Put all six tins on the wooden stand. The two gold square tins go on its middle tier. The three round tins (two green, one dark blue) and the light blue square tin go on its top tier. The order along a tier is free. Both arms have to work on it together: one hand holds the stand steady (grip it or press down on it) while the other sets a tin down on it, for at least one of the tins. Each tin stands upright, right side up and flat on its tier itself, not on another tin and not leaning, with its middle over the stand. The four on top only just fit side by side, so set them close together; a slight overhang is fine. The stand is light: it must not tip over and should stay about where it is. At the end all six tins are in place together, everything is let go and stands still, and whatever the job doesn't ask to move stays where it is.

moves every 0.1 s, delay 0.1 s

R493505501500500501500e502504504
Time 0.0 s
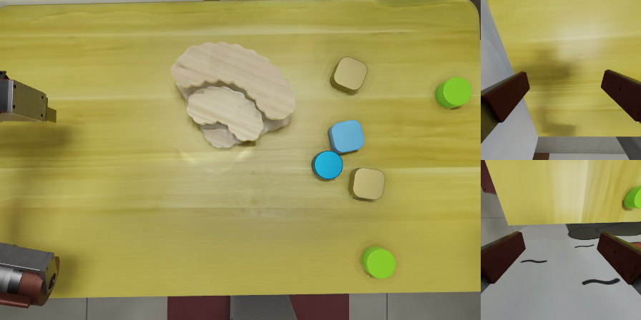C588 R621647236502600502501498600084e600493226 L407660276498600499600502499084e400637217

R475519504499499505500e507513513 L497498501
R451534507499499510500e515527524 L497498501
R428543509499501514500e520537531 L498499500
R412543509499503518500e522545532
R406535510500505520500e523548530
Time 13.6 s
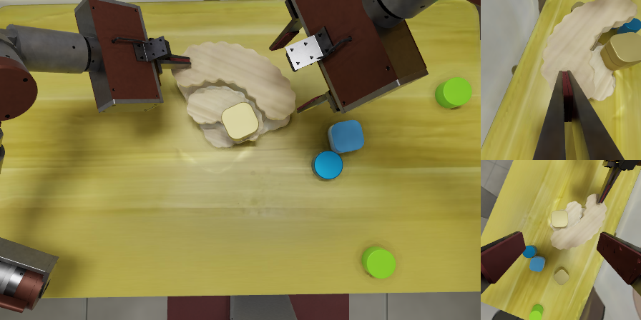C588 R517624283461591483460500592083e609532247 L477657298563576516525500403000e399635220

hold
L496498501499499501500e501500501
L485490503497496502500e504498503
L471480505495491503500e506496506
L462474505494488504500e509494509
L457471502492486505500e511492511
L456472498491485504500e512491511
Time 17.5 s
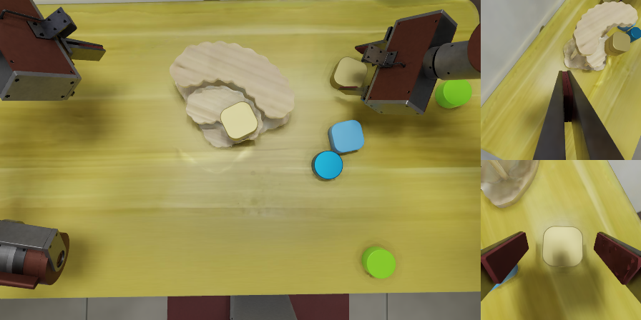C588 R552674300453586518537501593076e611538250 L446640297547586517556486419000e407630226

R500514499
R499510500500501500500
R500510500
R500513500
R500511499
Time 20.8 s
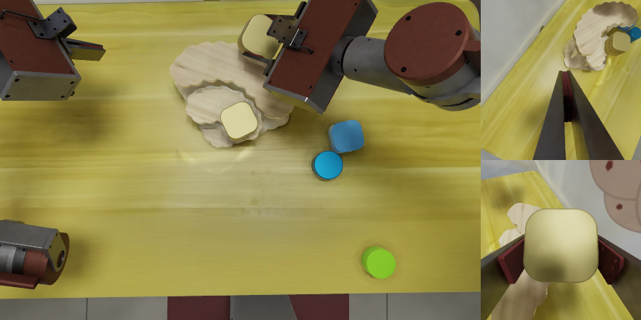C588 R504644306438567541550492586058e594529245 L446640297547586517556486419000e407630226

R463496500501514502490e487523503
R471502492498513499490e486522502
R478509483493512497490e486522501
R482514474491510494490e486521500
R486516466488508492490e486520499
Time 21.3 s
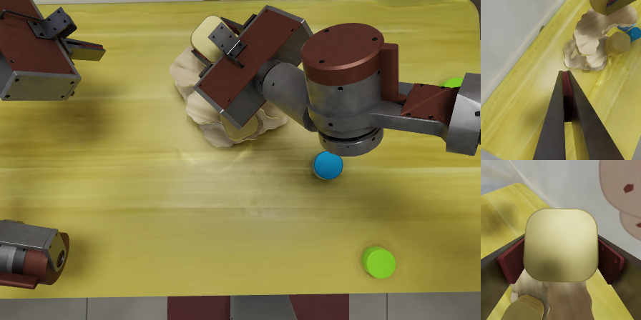C588 R488644303451569554569493572058e587540247 L446640297547586517556486419000e407630226

R488515461487504492490e488517499
R490512461487502493490e490514499
R492510464488500494490e492512499
R495507471490500496490e494509499
R496503482494500498490e496505499
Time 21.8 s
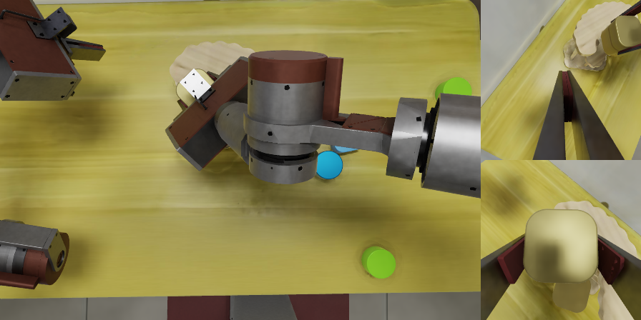C588 R482651284464585539572499570058e582548246 L446640297547586517556486419000e407630226

R498501493e498502499
hold
hold
hold
hold
R499506500500500500508
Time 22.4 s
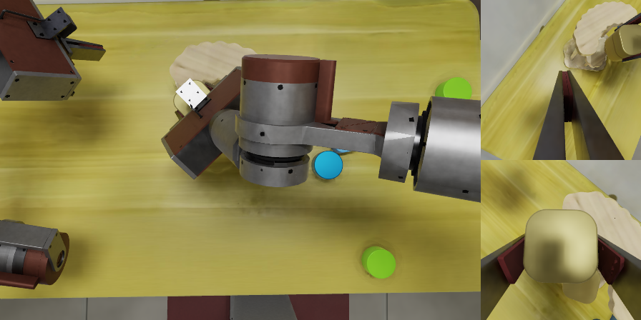C588 R481652281464586536572501570058e581550246 L446640297547586517556486419000e407630226

R499512500
R499514498
R499514498e504525503
R499509499e507526503
R499510500
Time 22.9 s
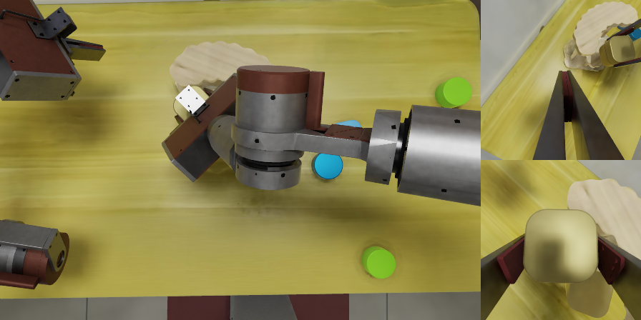C588 R480658280464587535571501570059e581557247 L446640297547586517556486419000e407630226

R500513500
R500514500
R500512500e504523500
R501512500e507526501
R503514501
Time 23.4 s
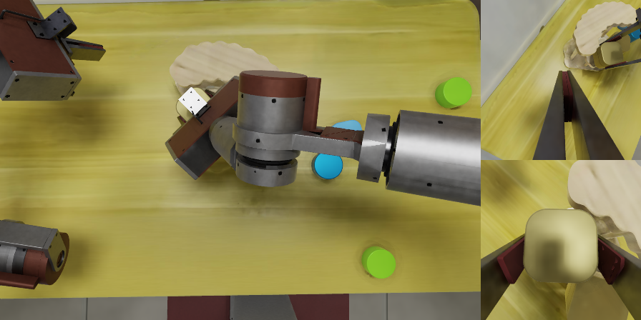C588 R480664280464586536572501570059e582565247 L446640297547586517556486419000e407630226

R502509500
R501506500
R501507501e504517499
R500506501e505520499
R500504500
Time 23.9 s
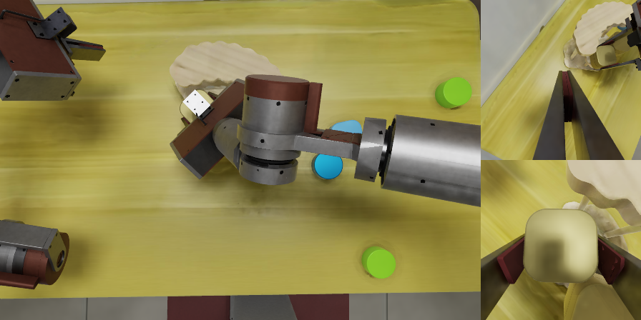C588 R481668281464586536572501570059e584572247 L446640297547586517556486419000e407630226

R500502500500500500514
R500501500500500500505
hold
hold
hold
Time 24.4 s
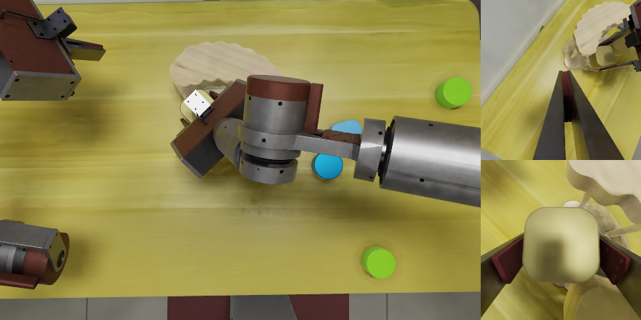C588 R481669281464586536572501570064e585574247 L446640297547586517556486419000e407630226

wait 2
R499484499
R498469498
R499464500e506488503
R500464501e507490503
R500480501
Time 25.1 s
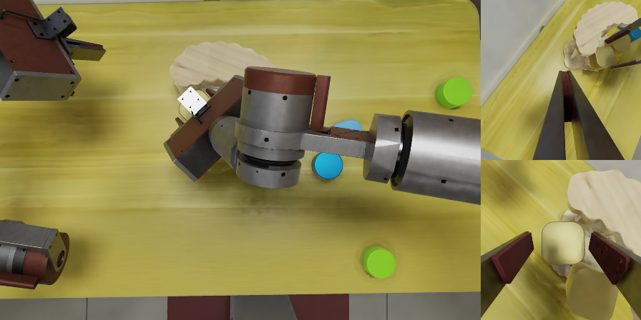C588 R481657280465587535572501570064e586570247 L446640297547586517556486419000e407630226

R500495501
hold
hold
R500499502502499500500e500498500
R500498507507496501500e503495501
R501497511512491501500e508490503
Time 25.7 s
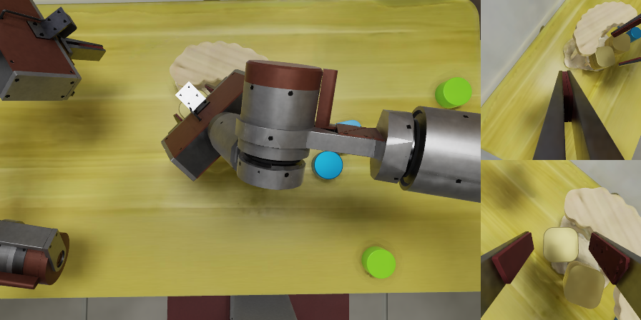C588 R481654281464586537571499571064e587567248 L446640297547586517556486419000e407630226

R502495511517486502500e512485504
R503495505519481502500e515481505
R506498495519476501500e517477504
R512502481518471501500e520474504
R522510464514467499500e522471503
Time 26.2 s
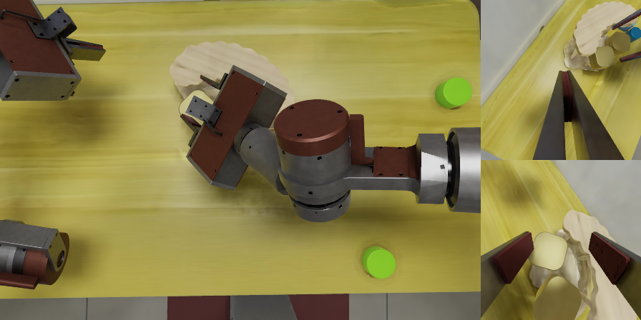C588 R482652281446570546542475587064e594558250 L446640297547586517556486419000e407630226

R537519448509464496500e522469502
R554527434504463492500e522468500
R572532426500464489500e521468498
R588531422495466487500e520468497
R600526422491469485500e519470495
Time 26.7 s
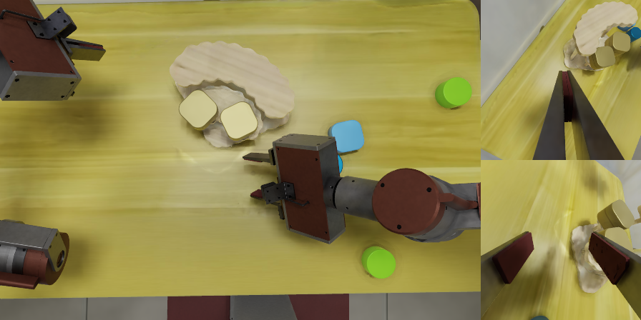C588 R509665246434575508475467591064e606542250 L446640297547586517556486419000e407630226

R604518428489474484500e518472494
R599509437489479485500e515476494
R585502449491483487500e513481495
R564498463493488490500e509486496
R537498479496493495500e505492497
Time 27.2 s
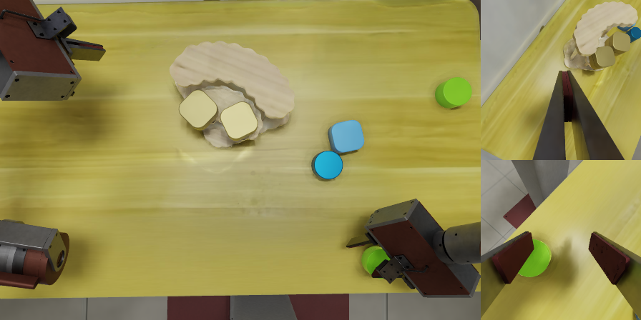C588 R559672210460586469434496575064e614529247 L446640297547586517556486419000e407630226

R513499493498498498500e502497499
R502500499
hold
hold
hold
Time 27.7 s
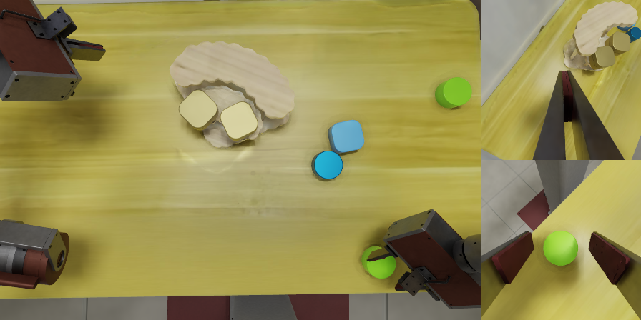C588 R565672206464587465431501572064e615528247 L446640297547586517556486419000e407630226

R501505499500500500509
R501512499500500500509
R501514499
R501514499
R501514499
R500509499
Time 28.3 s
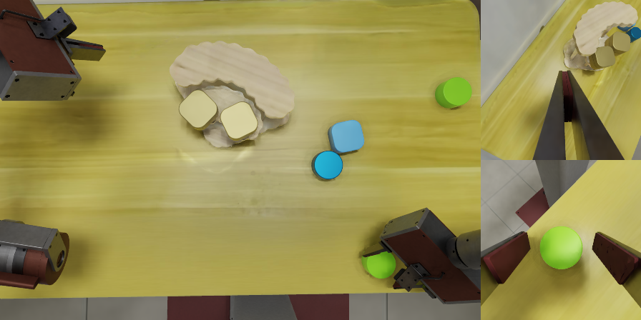C588 R566677206464587465431501572072e614533249 L446640297547586517556486419000e407630226

R500509499
R500512500
R500510499
R500508499
R500508500
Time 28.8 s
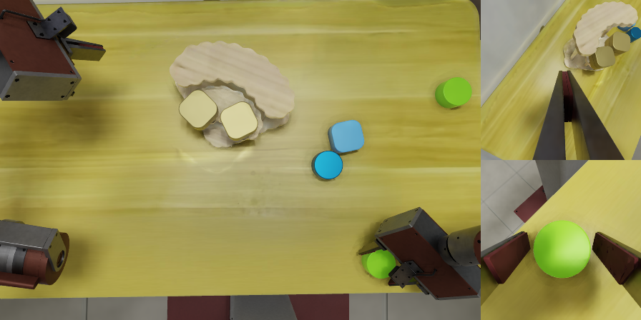C588 R566683206464586465431501572072e614538250 L446640297547586517556486419000e407630226

R500505500500500500471
R500501500500500500471
R500500500500500500489
R500501500500500500489
R501500500500500500489
R501477500
R500455500
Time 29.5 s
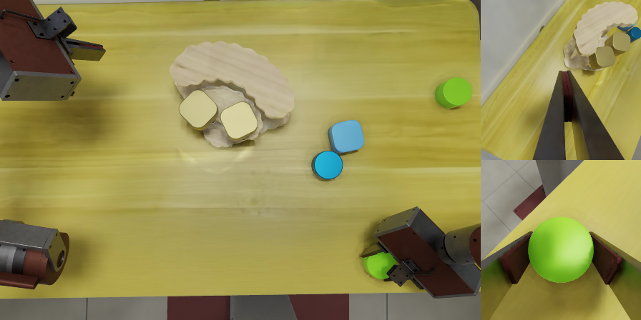C588 R566683206464586465431501572055e614538250 L446640297547586517556486419000e407630226

R493449508
R486450515
R491472511
R498493503
hold
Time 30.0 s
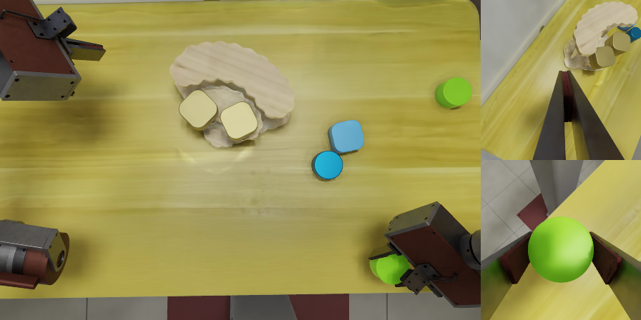C588 R562662210464587465430500572055e614518243 L446640297547586517556486419000e407630226

hold
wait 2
R492501505501501502490e500502501
R469502519504503506490e497507503
R440501537508507510490e492513506
R415497553511512515490e488519508
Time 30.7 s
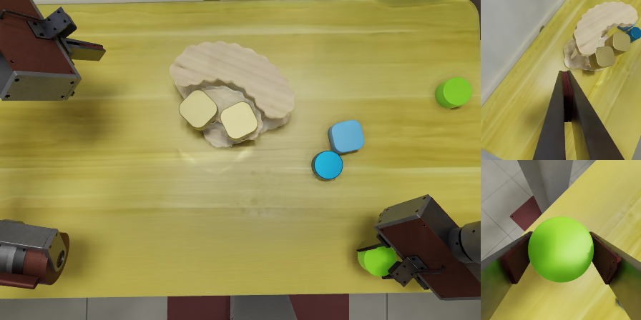C588 R553663216458586471434493575055e613520244 L446640297547586517556486419000e407630226

R397489567513516519490e484525509
R387479577513521520490e480530509
R387468586512526519490e477533508
R396459590511530518490e475536507
R415457591505535516490e474538505
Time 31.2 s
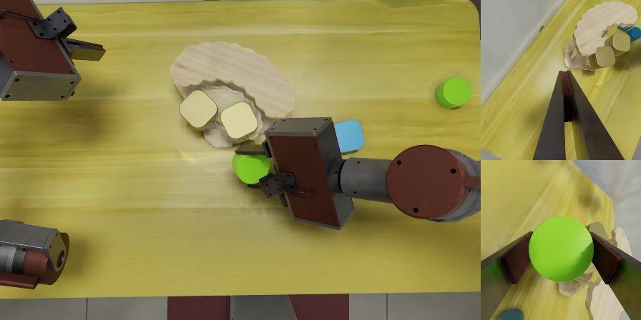C588 R497651259428568515475455586055e604535248 L446640297547586517556486419000e407630226

R436463586500537513490e473540503
R459475575493537508490e473540500
R479491558486535504490e474538498
R493506539481533502490e475536495
R502517519477528499490e476532494
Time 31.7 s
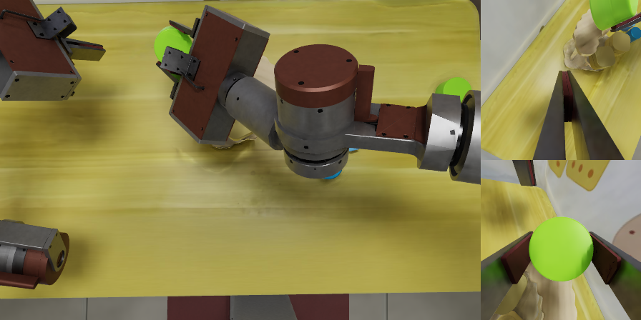C588 R474637301444561556543464583055e590555249 L446640297547586517556486419000e407630226

R504523501474522498490e479529493
R503524489475517499490e482524493
R502522481478513499490e485519493
R501516482483508499490e488514494
R500509488490504499490e493508497
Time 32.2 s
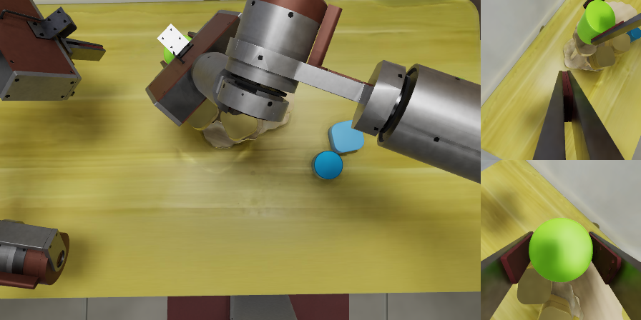C588 R476648299464584540570496571055e580568246 L446640297547586517556486419000e407630226

R500504495496501500490e497503499
hold
hold
hold
hold
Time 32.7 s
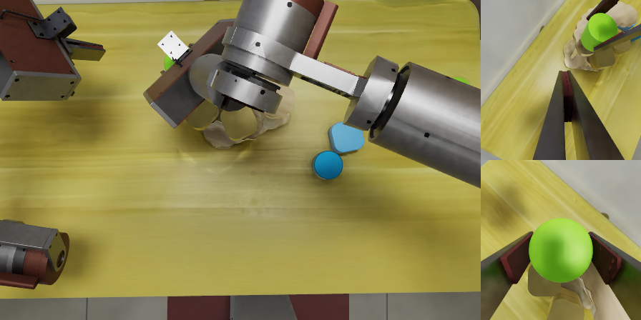C588 R475650297465587535571501570055e579571245 L446640297547586517556486419000e407630226

R500505502500500500508
R500511503
R500511501
R500508500
R500505500
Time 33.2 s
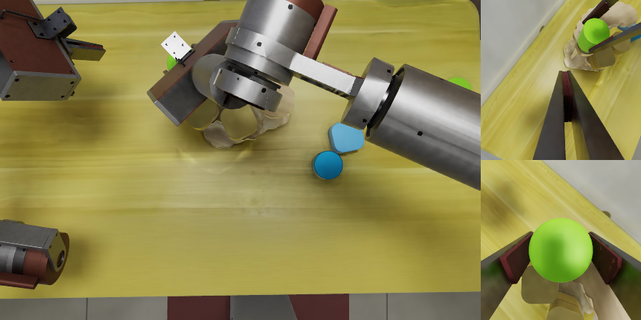C588 R476654298465587535572501570056e578573245 L446640297547586517556486419000e407630226

R500504500e500511498
R499502500500500500514e500510498
R500502500500500500509
hold
hold
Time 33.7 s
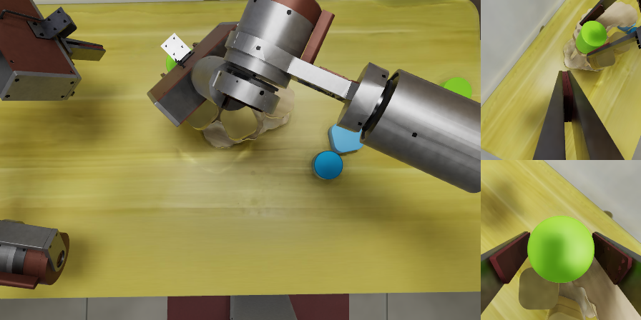C588 R475655298465587535572501570066e578575244 L446640297547586517556486419000e407630226

hold
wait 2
R501478500
R500455500
R508447497500501500519
R516448491500501500519
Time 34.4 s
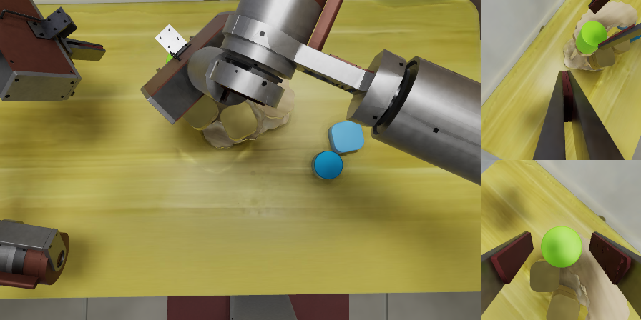C588 R476644297465587535571501570072e580570246 L446640297547586517556486419000e407630226

R511471496501500500505
R504493501e504501501
Re501505500
hold
hold
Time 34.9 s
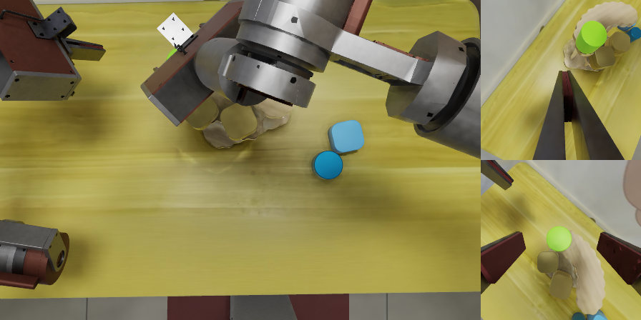C588 R479633295465586536572500570083e585563248 L446640297547586517556486419000e407630226

hold
R499499502e500500500
R498498508504500501500e501499500
R498497515508500502500e503497501
R497494522511499503500e504495501
R495491527514498504500e505494502
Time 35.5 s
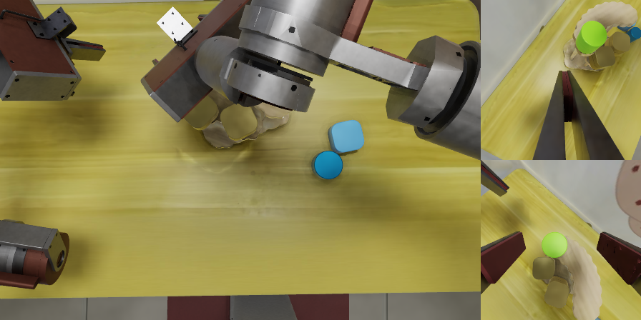C588 R479633300463583542572496570083e586563248 L446640297547586517556486419000e407630226

R493488529516496505500e506493502
R491484528518494506500e508492502
R489482525519492506500e508491502
R487481518519488506500e509489502
R486482509519485506500e510488502
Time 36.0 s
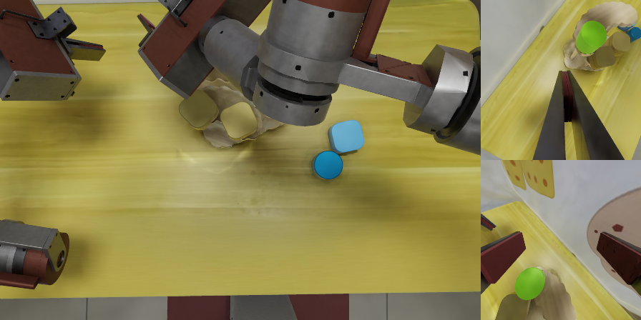C588 R473624314449561561565480574083e589558249 L446640297547586517556486419000e407630226

R486485499518482504500e510488502
R487491487516478502500e510487502
R490499476513476501500e511486501
R497510466510474498500e511485501
R506520458507472495500e511485501
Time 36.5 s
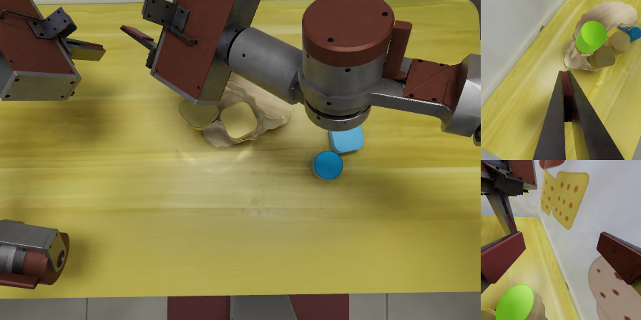C588 R466620308423540550534460585083e595551250 L446640297547586517556486419000e407630226

R516530451504472492500e511484500
R529539449501473488500e510484500
R542544449498474486500e510484499
R554547451498475483500e510485499
R564547454495478481500e509486499
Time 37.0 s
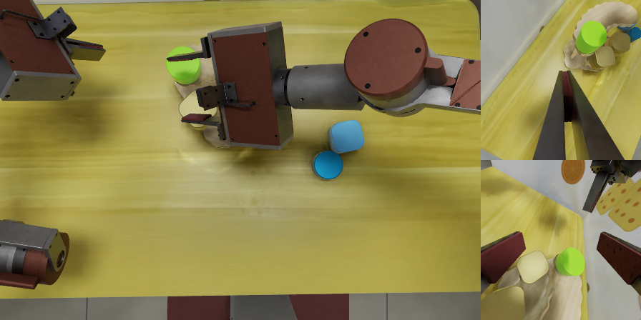C588 R480639280417556507479458588083e601543250 L446640297547586517556486419000e407630226

R572543459494480480500e509486499
R576538465494483480500e508487498
R576531471494486481500e507489498
R572524477494488482500e506490498
R564518482495491484500e505492499
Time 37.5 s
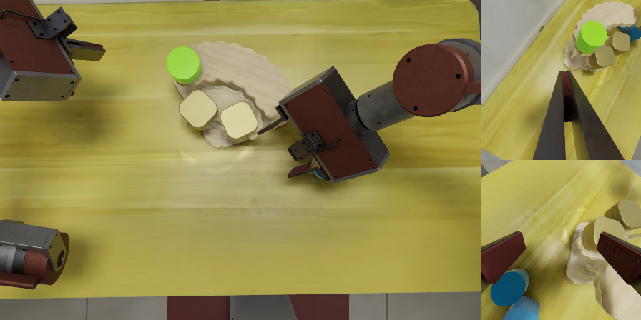C588 R519660259446580475440484578083e605536249 L446640297547586517556486419000e407630226

R553512486496493487500e504493499
R538507492497495490500e503495499
R521503496498498494500e501497499
R507501498e501499500
hold
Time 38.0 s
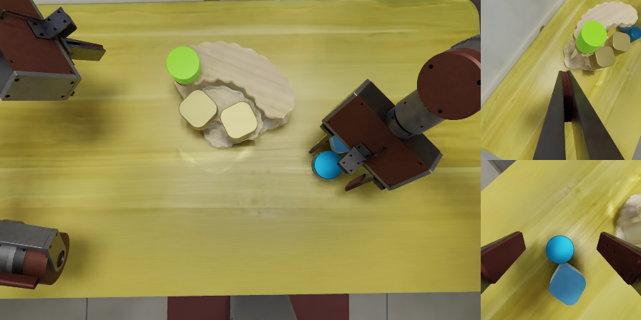C588 R540665253464587465431501572083e606534248 L446640297547586517556486419000e407630226

hold
hold
hold
R501506500500500500489
R501512501500500500489
R501514500
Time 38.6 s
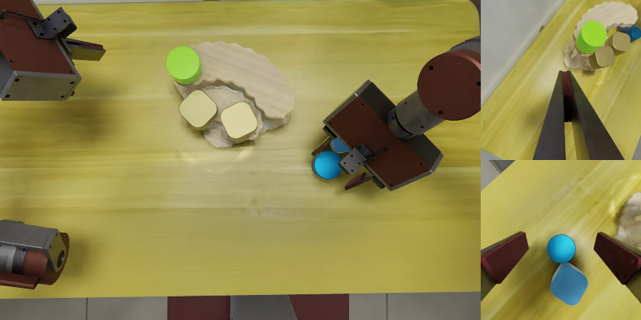C588 R541667253464587465431501572075e607534249 L446640297547586517556486419000e407630226

R501514500
R501514500
R501511500e507513503
R501511500e508513503
R501513500
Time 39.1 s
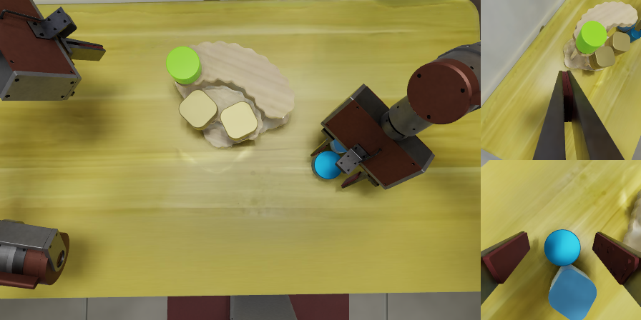C588 R542674253465587465431501572073e607541250 L446640297547586517556486419000e407630226

R501514500
R500514500
R500508500
R500508500
R501513500
